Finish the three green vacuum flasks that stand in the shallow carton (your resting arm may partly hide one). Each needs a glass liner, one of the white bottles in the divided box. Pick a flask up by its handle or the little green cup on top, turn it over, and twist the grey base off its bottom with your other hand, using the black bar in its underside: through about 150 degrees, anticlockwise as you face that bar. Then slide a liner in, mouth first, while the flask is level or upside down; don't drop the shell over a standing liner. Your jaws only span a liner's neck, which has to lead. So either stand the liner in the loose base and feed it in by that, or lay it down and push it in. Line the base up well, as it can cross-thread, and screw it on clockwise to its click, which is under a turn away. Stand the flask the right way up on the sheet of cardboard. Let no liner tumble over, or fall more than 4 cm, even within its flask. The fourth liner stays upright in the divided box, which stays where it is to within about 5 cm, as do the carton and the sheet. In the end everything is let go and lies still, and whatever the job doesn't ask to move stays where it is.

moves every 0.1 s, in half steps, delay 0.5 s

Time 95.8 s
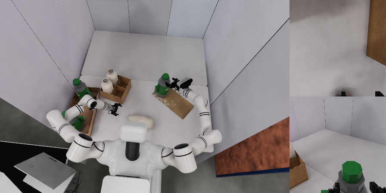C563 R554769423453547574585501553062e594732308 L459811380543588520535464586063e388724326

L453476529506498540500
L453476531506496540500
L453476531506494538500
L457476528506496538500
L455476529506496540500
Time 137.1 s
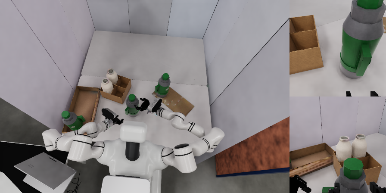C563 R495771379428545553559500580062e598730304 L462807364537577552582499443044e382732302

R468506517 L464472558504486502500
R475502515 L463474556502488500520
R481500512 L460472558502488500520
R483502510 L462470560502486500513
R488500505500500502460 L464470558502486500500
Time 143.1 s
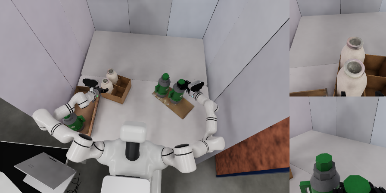C563 R574768420461546580590499544046e597734301 L429782413514573567598500480063e379709322

R498508498498500498518
R500508498498500498518
R498508498498500498515
hold
hold
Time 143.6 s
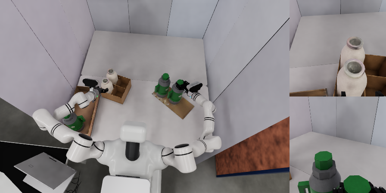C563 R573771422461544581590500544046e594736302 L429782413514573567598500480063e379709322

hold
hold
hold
hold
R509496485
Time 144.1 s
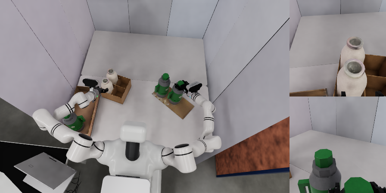C563 R573773421461545580590500543062e594737302 L429782413514573567598500480063e379709322

R515492470
R524490459
R524490459
R522492464e505508467
R519494472e502508476
R512500477
R508500481
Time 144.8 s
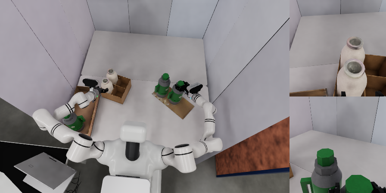C563 R574771418461545580590500544062e596737299 L429782413514573567598500480063e379709322

R509496485
R509494487
R509496487
R509496487
R509496487
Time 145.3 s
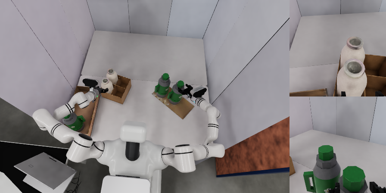C563 R577770411461545580590500543062e597738292 L429782413514573567598500480063e379709322

R507496491
R504498496
hold
hold
hold
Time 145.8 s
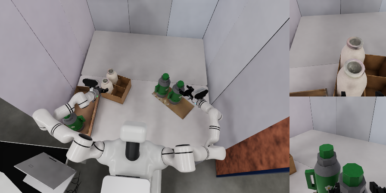C563 R579769407461545580590500543062e598738289 L429782413514573567598500480063e379709322

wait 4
L502502518
L503506534
L511504549
L516506559
L518502558
L519500552
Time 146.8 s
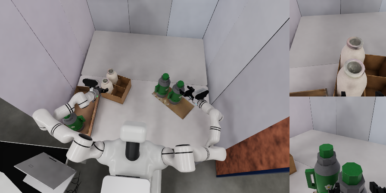C563 R579768407461545581590500543062e598737288 L429782414514573567598500480063e380709323

L516500541
L513500531
L508500515500500498460
L505498506500500500460
L502500502500500500460
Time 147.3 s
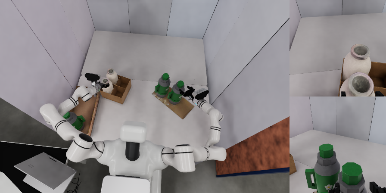C563 R579768407461545581590500543062e598737288 L429784425513573567598501480063e385710330

L502500502500500500460
L502500502500500500460
hold
hold
L500488500
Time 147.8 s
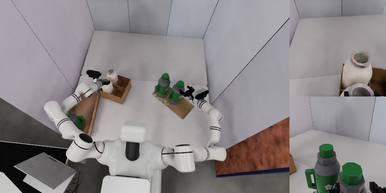C563 R579768407461545581590500543062e598737288 L431784431514573567598500480052e389710334

L500476500
L500448502
L501422506
L499404510
L497398508
L497394506
L499394506
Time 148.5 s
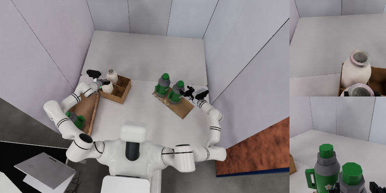C563 R579768407461545581590500543062e598737288 L432782430513574566598499480052e389708334

L499416506
L499432506
L498464504
L499482506
L498492504
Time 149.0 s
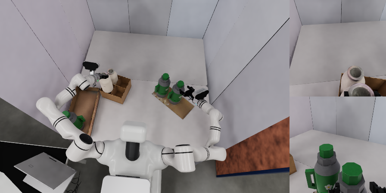C563 R579768407461545581590500543062e598737288 L432761430514574566598499480052e387696334

L498492504
L500492504
L500492504
L498494502
L498496502
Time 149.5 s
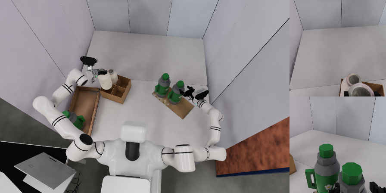C563 R579768407461545581590500543062e598737288 L432751431514574566598500480052e388690334

hold
hold
hold
L519496486498494496490
L535492470493490495490
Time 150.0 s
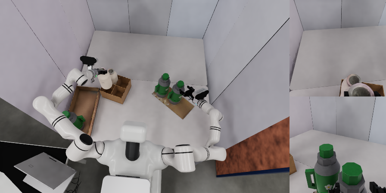C563 R579768407461545581590500543062e598737288 L432750431514573567598500480052e388689334

L554490458491488495490
L554490456491484493490
L560490454491486493490
L541494470494492497490
L541498470494492499490
L546502457489484495490
L563502449489486493490
